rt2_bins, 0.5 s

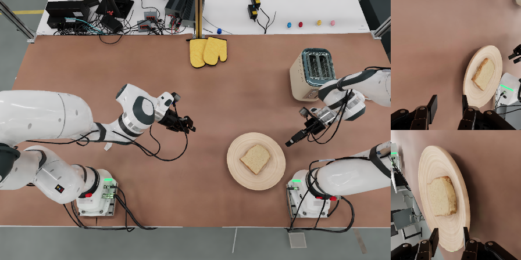R 185 -438 92, -47 68 -56, 22 -52 -82, 40. L 222 51 193, -15 -67 -73, -2 -73 68, 40. Camera -89 12 1047, 34 2 -94, 1 -100 -2

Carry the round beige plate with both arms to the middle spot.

0 130 125 123 129 130 127 140 106 95 102 113 130 127 141
